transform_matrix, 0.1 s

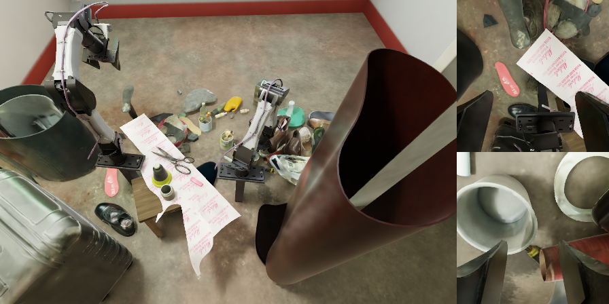R 268 -371 103, 25 22 -94, 56 -83 -4, 52. L 281 320 614, 47 -1 -88, -1 -100 1, 87. Camera -515 -279 1264, 54 6 -84, 11 -99 0
right matrix: 0.787 0.562 0.254 0.268 0.519 -0.826 0.219 -0.371 0.333 -0.041 -0.942 0.103; gripper: 0.052
left matrix: 0.881 -0.011 0.473 0.281 -0.006 -1.000 -0.012 0.320 0.474 0.007 -0.881 0.614; gripper: 0.087

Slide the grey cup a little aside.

right matrix: 0.790 0.548 0.276 0.288 0.513 -0.837 0.192 -0.372 0.336 -0.010 -0.942 0.075; gripper: 0.051
left matrix: 0.881 -0.012 0.473 0.281 -0.006 -1.000 -0.013 0.320 0.473 0.008 -0.881 0.614
